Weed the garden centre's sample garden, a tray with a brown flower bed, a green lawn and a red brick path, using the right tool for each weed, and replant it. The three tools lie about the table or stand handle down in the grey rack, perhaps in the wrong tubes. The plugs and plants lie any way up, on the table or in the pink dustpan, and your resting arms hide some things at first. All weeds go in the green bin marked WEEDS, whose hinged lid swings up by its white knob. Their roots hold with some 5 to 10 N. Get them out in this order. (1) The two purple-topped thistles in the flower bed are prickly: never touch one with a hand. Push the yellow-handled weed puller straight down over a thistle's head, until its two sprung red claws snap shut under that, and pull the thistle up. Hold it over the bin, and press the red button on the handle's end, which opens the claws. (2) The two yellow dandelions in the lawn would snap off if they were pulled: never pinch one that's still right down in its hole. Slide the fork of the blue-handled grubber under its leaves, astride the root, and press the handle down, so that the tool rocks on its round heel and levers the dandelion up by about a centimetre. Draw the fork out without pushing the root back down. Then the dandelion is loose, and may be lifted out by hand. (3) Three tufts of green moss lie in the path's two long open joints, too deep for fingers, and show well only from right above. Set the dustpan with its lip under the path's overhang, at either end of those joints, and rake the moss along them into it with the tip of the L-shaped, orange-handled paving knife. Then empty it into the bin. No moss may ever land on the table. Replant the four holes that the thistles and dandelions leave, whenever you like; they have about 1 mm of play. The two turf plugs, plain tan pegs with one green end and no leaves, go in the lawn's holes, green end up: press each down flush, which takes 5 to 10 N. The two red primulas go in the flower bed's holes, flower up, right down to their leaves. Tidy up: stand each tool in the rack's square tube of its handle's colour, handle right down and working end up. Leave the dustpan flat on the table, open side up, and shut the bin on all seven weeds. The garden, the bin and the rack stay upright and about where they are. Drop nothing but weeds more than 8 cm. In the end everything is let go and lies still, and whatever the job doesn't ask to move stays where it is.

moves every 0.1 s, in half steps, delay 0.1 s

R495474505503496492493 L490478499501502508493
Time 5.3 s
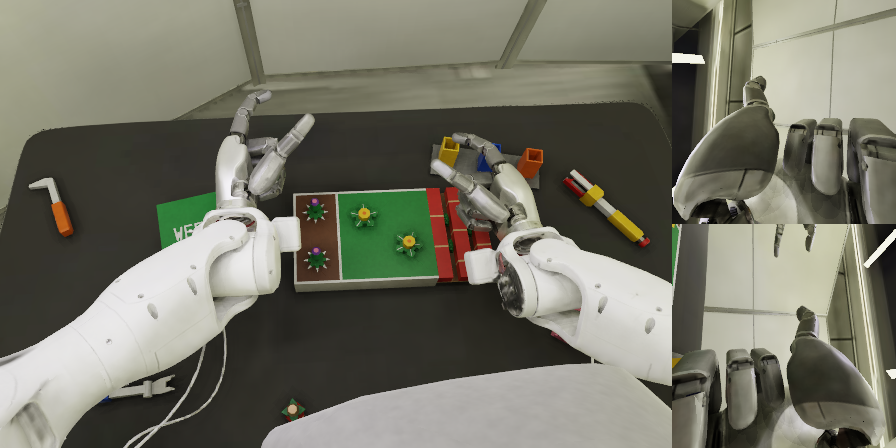C564 R537651350413494549462447425094e615613253 L484636356575484564447542573093e419609249

R489450511506492487493 L482454496502506514493
R486426516511490481488 L472434496505508521487
R483414520511488477490 L467424494505510527490
R483408522511488475486 L465418493505510527487
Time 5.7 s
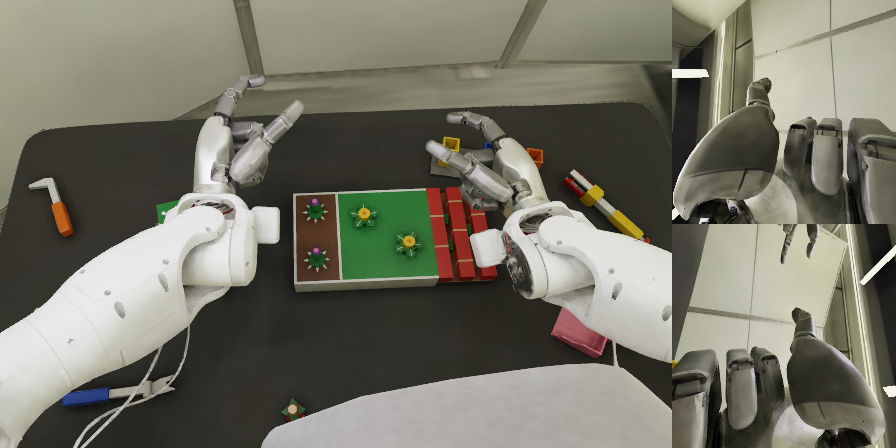C564 R534638353409502542461456419078e617606255 L479624355580494559446533577078e414601247

R481408520511488475490 L464416495507510527490e461446473
R481408520511488475487 L464414495507510527486e466448469
R479408519513488476491 L465418493505510527490
R482412518511488477488 L467422494505510527488
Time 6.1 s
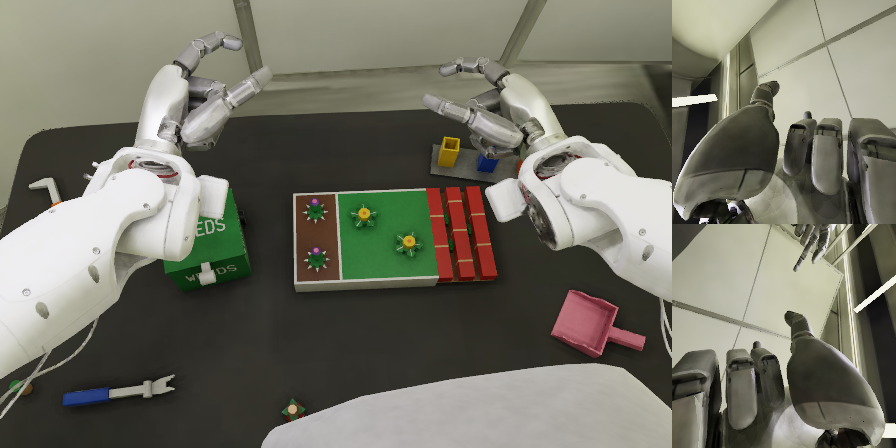C564 R530616358408518534462473412054e617593259 L471604354585511552447517583054e406588241

R482418518509488479491 L471428494505508525491
R486438512508492485493 L478446495504506517493
R489458509506494489500 L484462498503504510500
R495482505503496494500 L492482499501502506500
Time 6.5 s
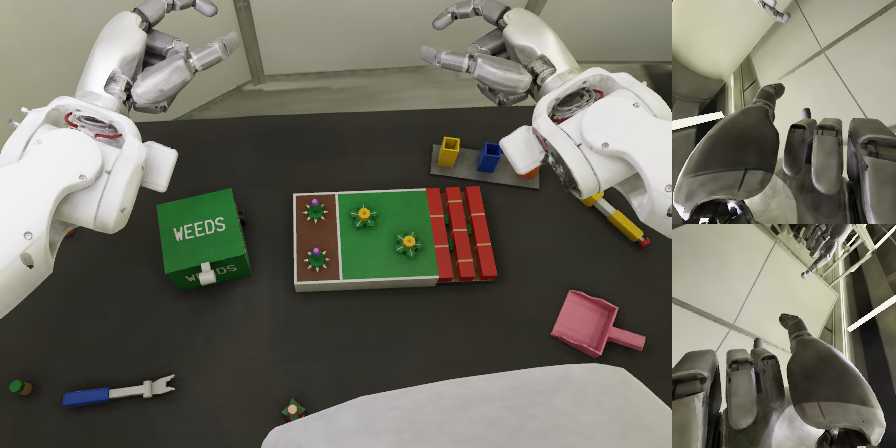C564 R528604360408526530465481408044e616586261 L467594353585519548449509586044e403582238

R498494500 L498496500
hold
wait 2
L502502498498500500500e500498500
L511506493492504497500e500492500
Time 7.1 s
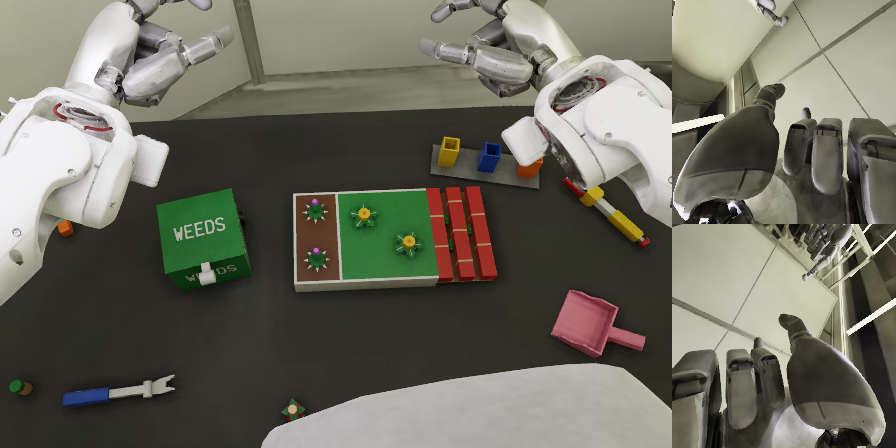C564 R527604360408526529465481408044e616585261 L467593353585520548449509586044e403581237

L520512488487506492500e502484502
L526520483483508490500e503478504
L531524478479508487500e503472504
L529526476476508485500e504468503
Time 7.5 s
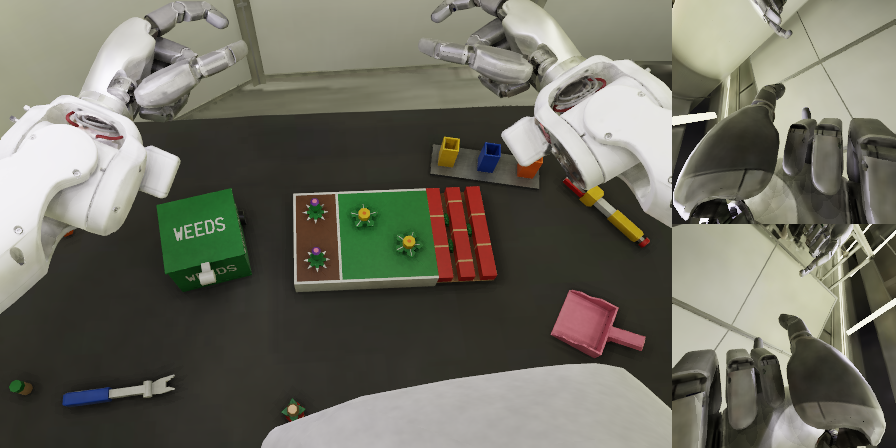C564 R527604360408526529465481408044e616585261 L472599349590519540456527586044e404576238

L522530473472506484500e504464501
L514532470468504482500e504460497
L504530470468500482500e505458493
L492530471468496482500e505456491
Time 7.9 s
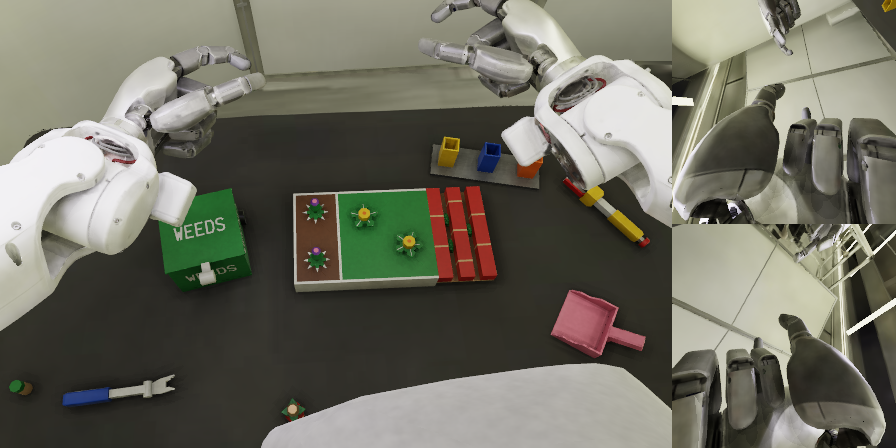C564 R527604360408526529465481408044e616585261 L474607342593515535463553576044e404567237

L481530473468492480500e504458486
L471526476470488480500e504460484
L465520477474486482500e504462482
L460518481478484483500e502466482
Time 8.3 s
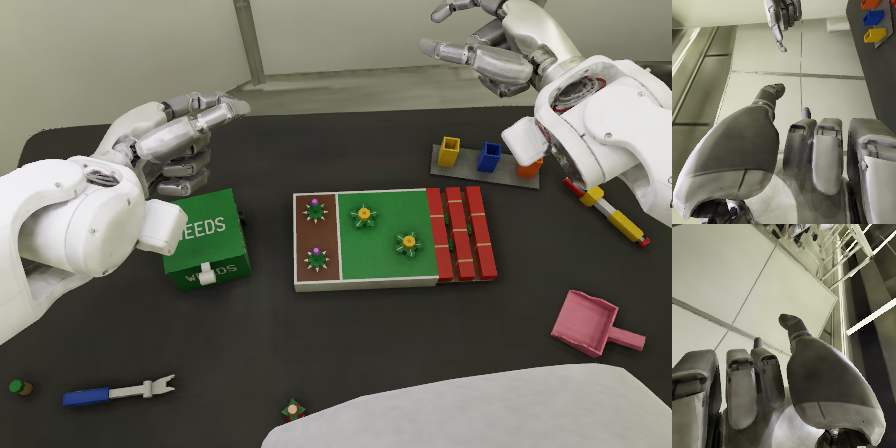C564 R527604360408526529465481408044e616585261 L469612337591510539466571561044e405560234

L460512485482484484500e502472482
L463510487485486488500e502476484
L473504490489488491500e502482488
L484500496495492493500e501490492
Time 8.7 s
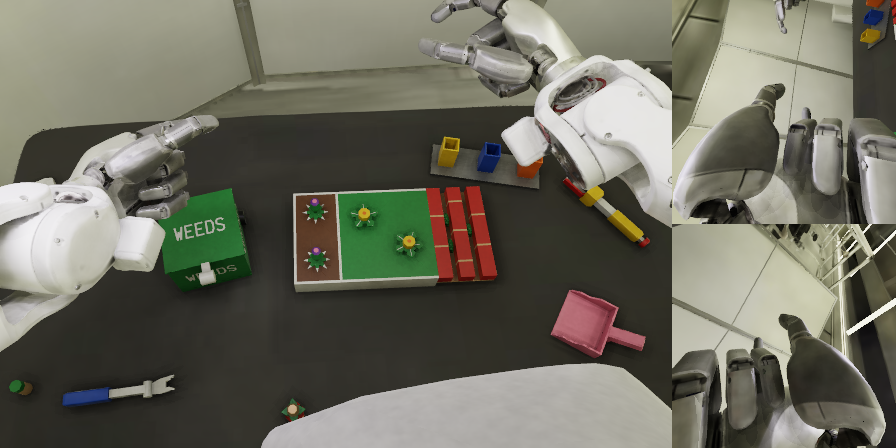C564 R527604360408526529465481408044e616585261 L461615334587507548467581548044e406555231

L496498499e500498498
hold
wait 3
L495516491494500499500e500500500
L482558469483496492500e498500498
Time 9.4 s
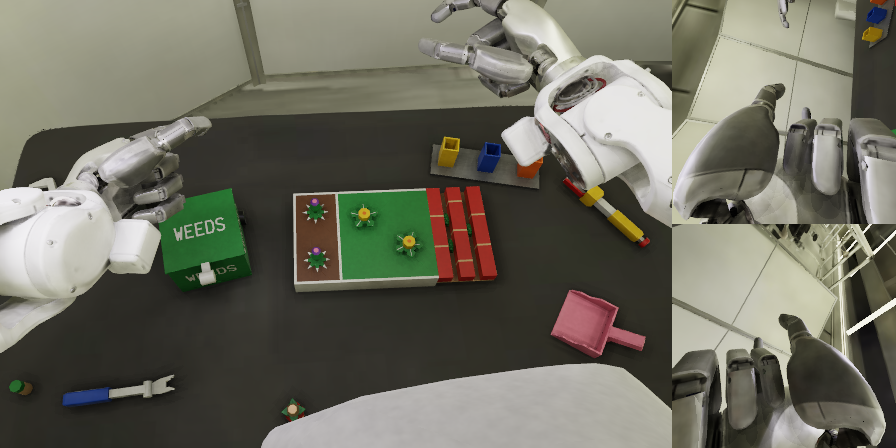C564 R527604360408526529465481408044e616585261 L460618332586506550469584544044e406555230

L465602441468490484500e498504498
L451630415458482478500e497504496
L443636398455476474500e495506495
L438626389457472474500e495506495
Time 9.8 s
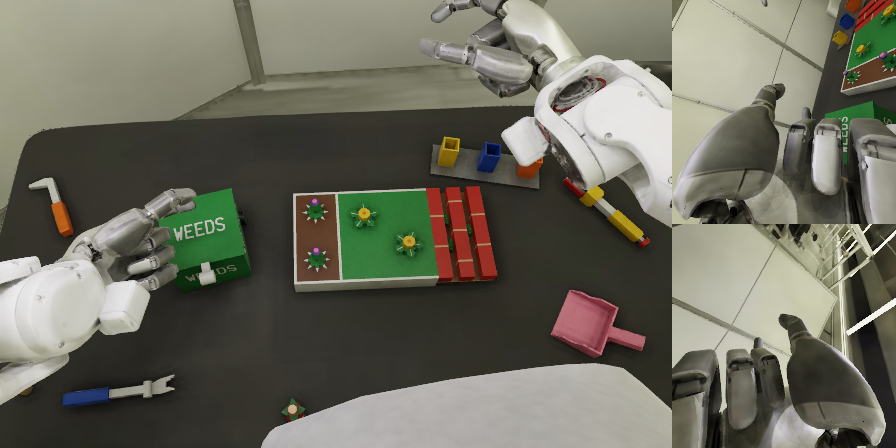C564 R527604360408526529465481408044e616585261 L451641315581508558479596516044e405555229

L440606391460470479500e497504494
L449576409470474484500e497502494
L469542445483482492500e499502496
L490514483494492497500e500500500
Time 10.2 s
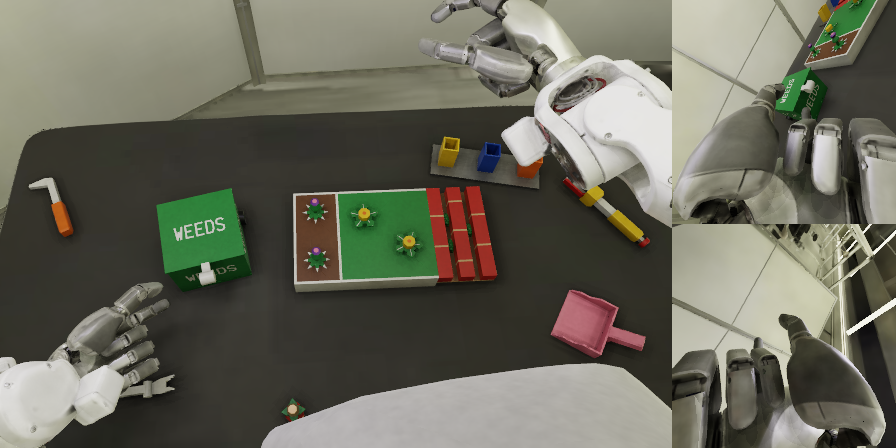C564 R527604360408526529465481408044e616585261 L441659296570514570490599491044e404556228

hold
hold
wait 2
L506504503e498508502
L522516513500504500500e491528505
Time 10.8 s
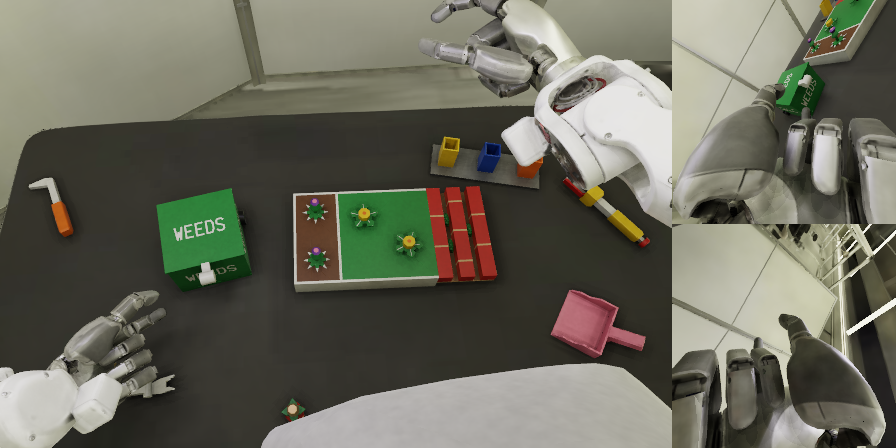C564 R527604360408526529465481408044e616585261 L441659296570513570491599491044e404558229

L533528525e485548506
L531530528e483556504
L519524525500498500500e484550498
L508516515e491532495
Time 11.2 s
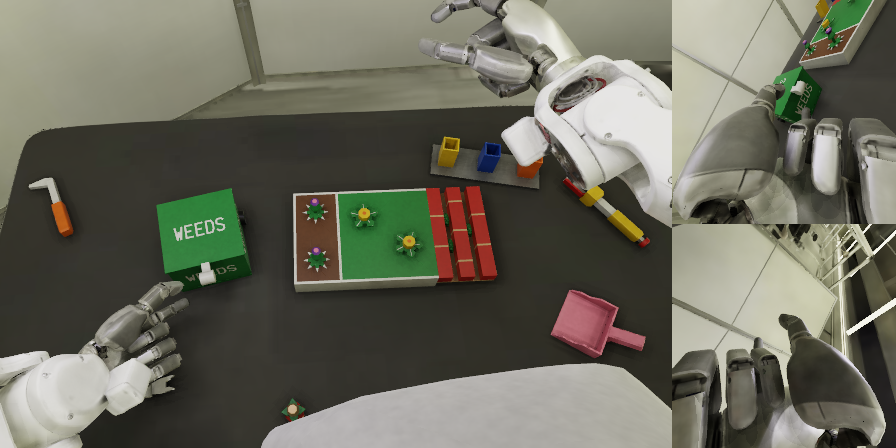C564 R527604360408526529465481408044e616585261 L447665303570513570490599491044e401566229

L501508504e496512497
hold
hold
hold
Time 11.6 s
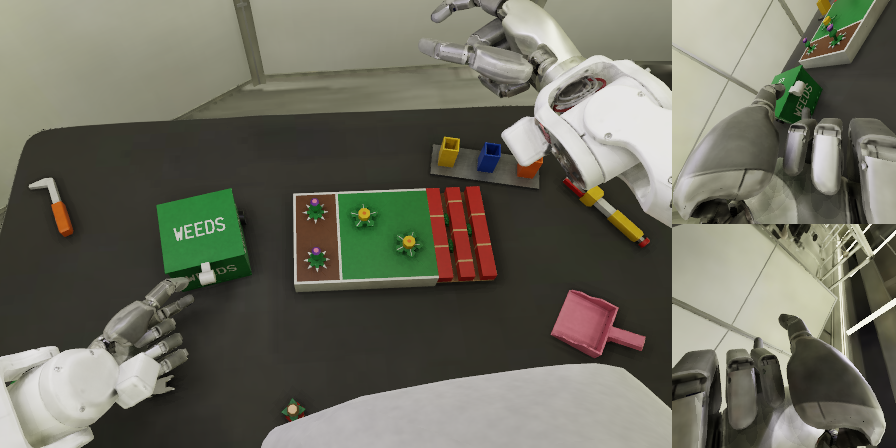C564 R527604360408526529465481408044e616585261 L447665303570513570490599491044e401569230

hold
L507502509
L514502520
L517504522
L514504518
L514502516
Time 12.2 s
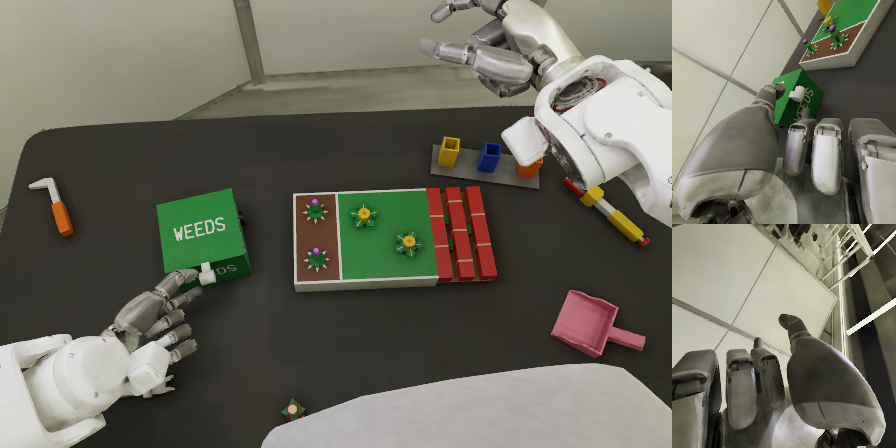C564 R527604360408526529465481408044e616585261 L451666307570513570490599491044e402569234

L518502518
L520502519
L511502511
L502480502
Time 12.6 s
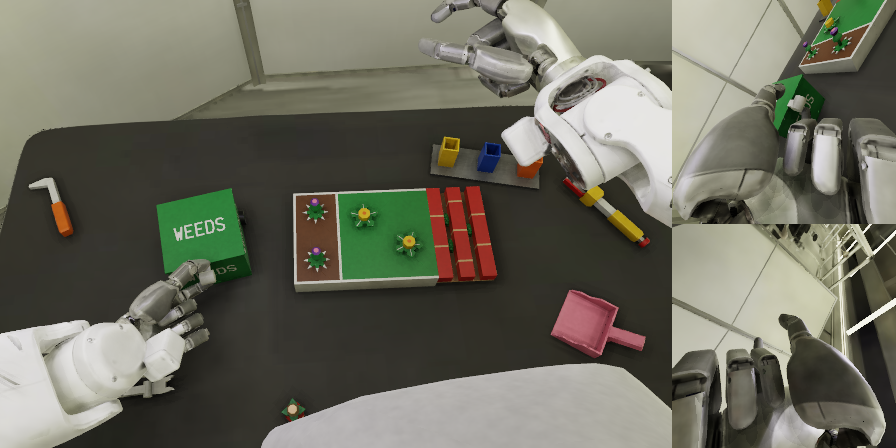C564 R527604360408526529465481408044e616585261 L454666310570513570490599491044e404569236

L500458500
L499436508
L496422514
L492418527
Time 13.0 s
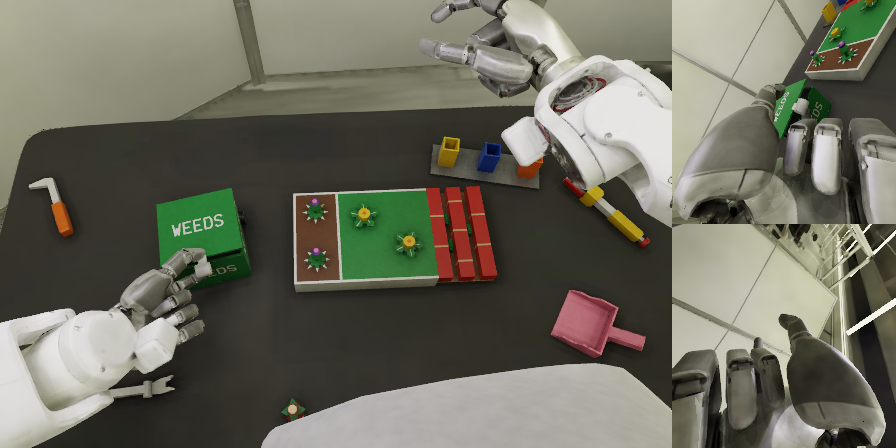C564 R527604360408526529465481408044e616585261 L453654312570514570490599491044e403564231

L491420535
L490426547
L487432555
L484442562
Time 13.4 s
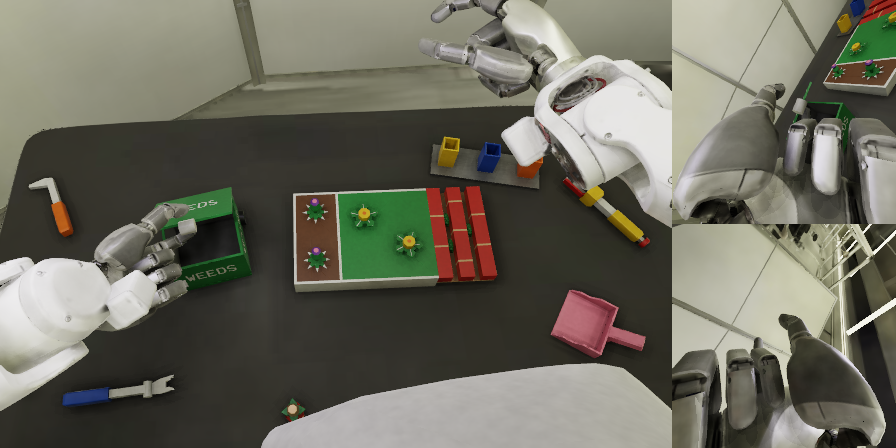C564 R527604360408526529465481408044e616585261 L451638321570513570490599491043e403558228

L483452570
L487472553
L492488531
L495492524
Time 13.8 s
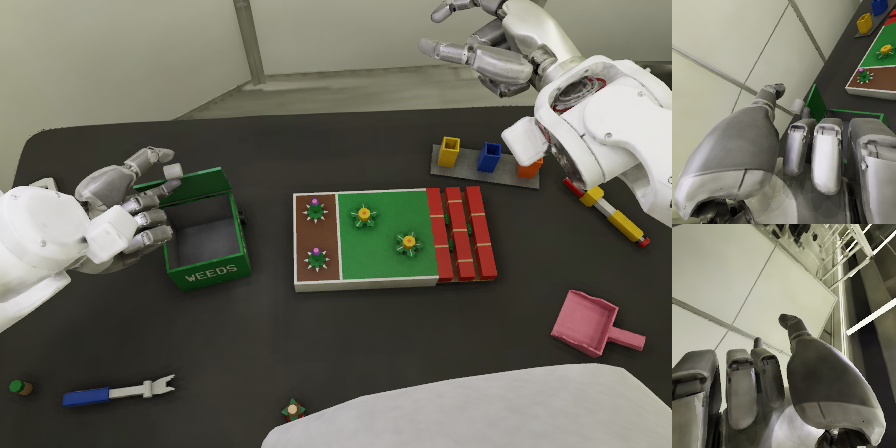C564 R527604360408526529465481408044e616585261 L448631333570513570490599491043e406555232

L497492524
L495492526
L496494516
L498498516
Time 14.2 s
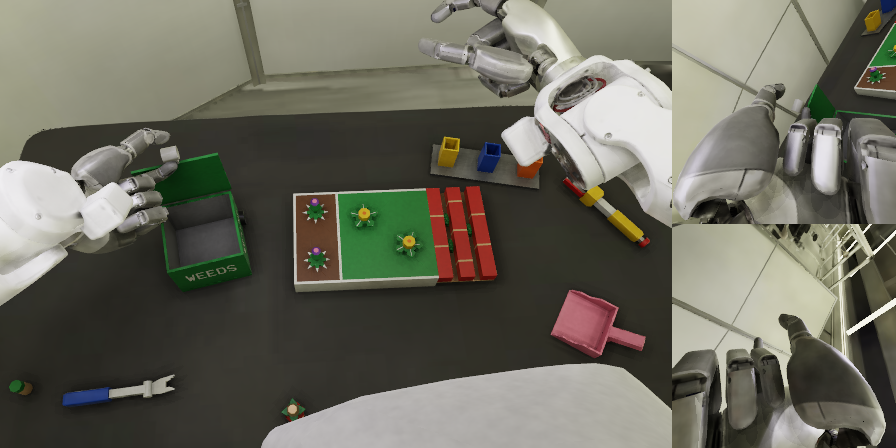C564 R527604360408526529465481408044e616585261 L446630338570513570490599491043e409555236

L495498524
L495496526
L498498514
L503496492
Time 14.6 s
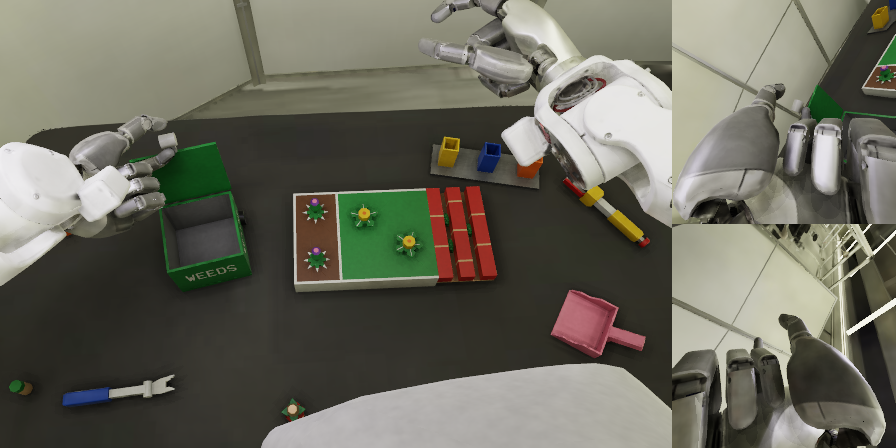C564 R527604360408526529465481408044e616585261 L446629341570513570490599491043e409555237

L505492478
L505490478
L504492482
L492472481
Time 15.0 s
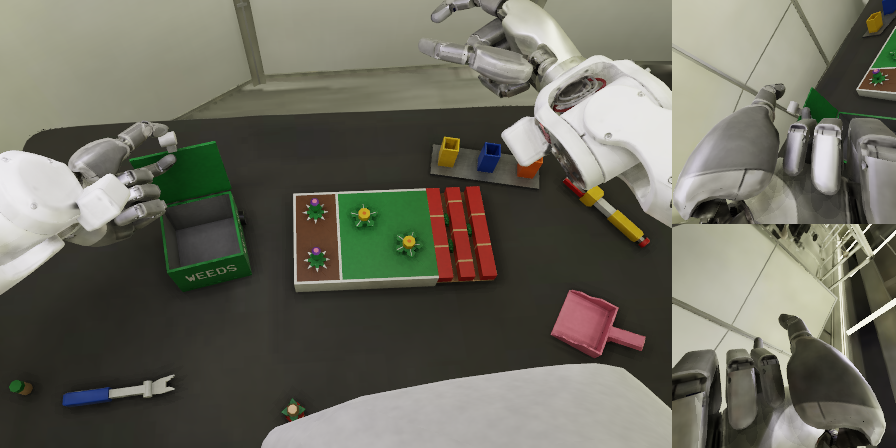C564 R527604360408526529465481408044e616585261 L446627336570513570490599491043e408553232

L483450480
L484454484
L489468489
L495484493
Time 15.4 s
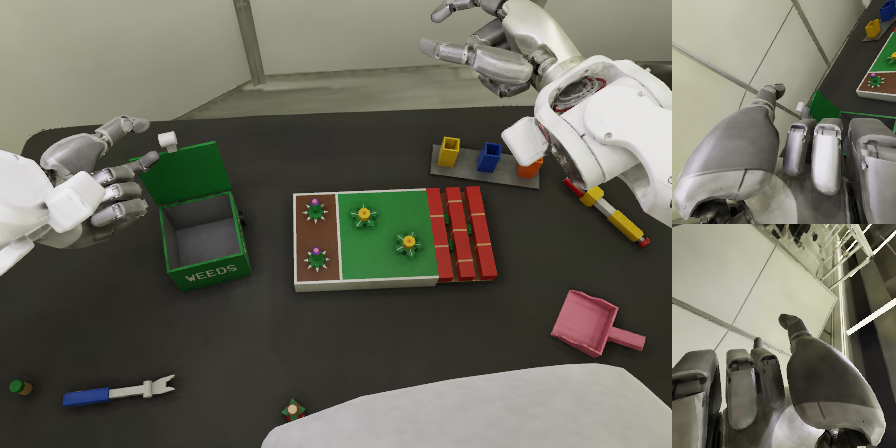C564 R527604360408526529465481408044e616585261 L444619333570513570490599491043e406552228

L498496500
hold
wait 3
R511524506497502494500e500500500
R544586518488510480500e502500498
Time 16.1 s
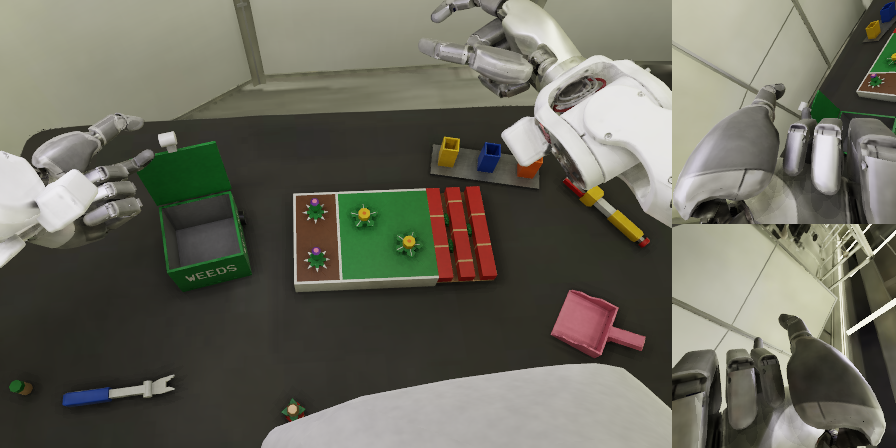C564 R528606361409528530465481408044e616585261 L443619333570513570490599491043e405552226

R593656526479518463500e504502497
R646704523471524448500e507502495
R691720507466528437500e507502493
R726710485466528433500e509502493
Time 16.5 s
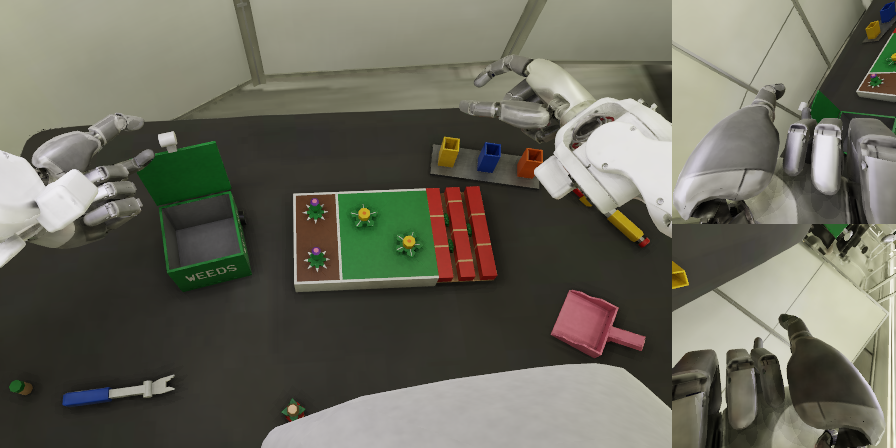C564 R559647364433566533442481421044e617586260 L443619333570513570490599491043e405552226

R738678467468526433500e509502493
R724634455472524440500e507502495
R681588457478518453500e505502495
R609544470488510470500e504502497
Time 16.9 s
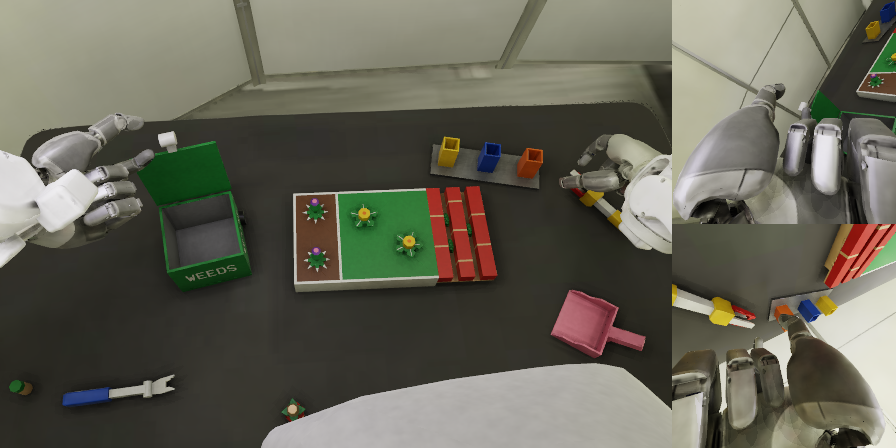C564 R607677356474593525424496435044e618586259 L443619333570513570490599491043e405552226

R538514489495504489500e502500498
R506502499
hold
hold
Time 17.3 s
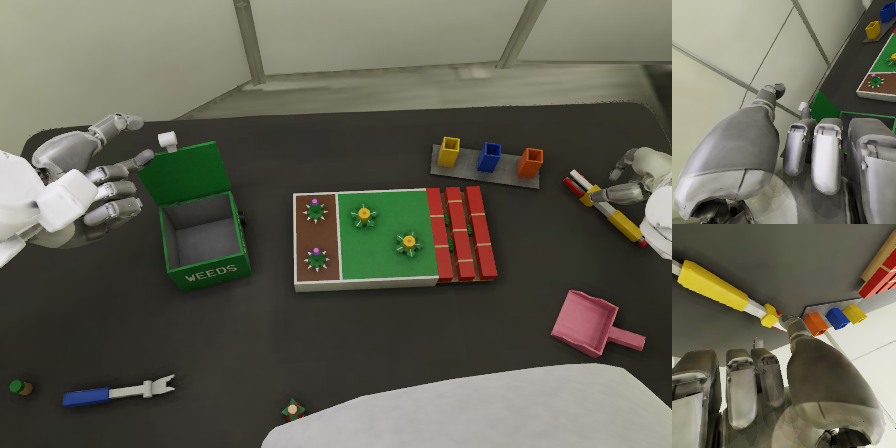C564 R612679354479595523423499437044e618587259 L443619333570513570490599491043e405552226

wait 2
R497510504
R495522505
R494516503
R494516503
R495522507502502500500
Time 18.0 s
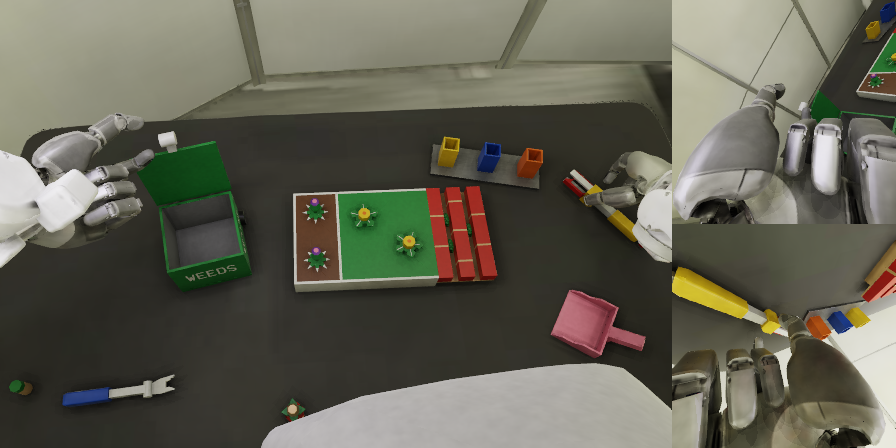C564 R611682355479595523422498437044e617589260 L443619333570513570490599491043e405552226

R496516503
R496514501
R495518505
R494512503500502500460e485504510
